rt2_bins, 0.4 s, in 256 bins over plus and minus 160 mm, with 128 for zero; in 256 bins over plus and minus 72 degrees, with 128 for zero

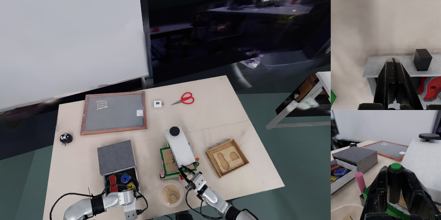R 283 -80 166, 70 72 -3, 72 -70 0, 18. L 169 151 48, 9 2 -100, -25 97 0, 0. Camera 73 -4 1067, 50 1 -87, 3 -100 1

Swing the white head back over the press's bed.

0 127 139 128 129 127 130 216 129 129 128 128 129 129 255
